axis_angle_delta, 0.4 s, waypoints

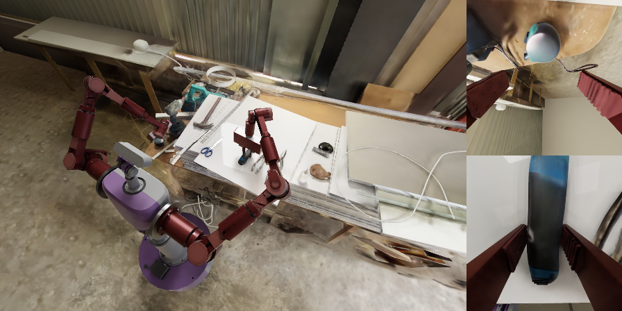R 532 -252 256, 0 0 -100, 1 -100 0, 38. L 415 388 116, 6 58 -81, -100 9 -1, 85. Camera -90 -563 1241, 47 31 -82, 55 -84 0

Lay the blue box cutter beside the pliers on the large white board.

right position: 0.0 0.1 0.0; rotation: 0.13 -0.40 0.91 0.2; gripper: 5.3
left position: 0.0 0.0 0.0; rotation: 0.21 -0.76 0.62 0.1; gripper: 8.6
